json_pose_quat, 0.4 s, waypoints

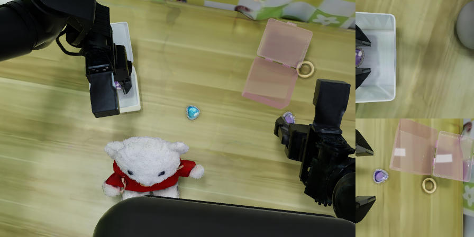R 300 -195 84, 45 0 -89, 0 -100 0, 59. L 347 189 28, -23 -6 -97, -24 97 0, 32. Camera 157 29 920, 15 2 -99, 12 -99 0
{"right": {"position": [0.300, -0.195, 0.084], "rotation": [0.002, -0.973, 0.001, -0.230], "gripper": 0.059}, "left": {"position": [0.347, 0.189, 0.028], "rotation": [0.119, 0.121, -0.985, 0.016], "gripper": 0.032}}

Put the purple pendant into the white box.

{"right": {"position": [0.294, -0.195, 0.082], "rotation": [-0.002, -0.975, 0.000, -0.223], "gripper": 0.058}, "left": {"position": [0.346, 0.189, 0.027], "rotation": [0.120, 0.122, -0.985, 0.014], "gripper": 0.021}}
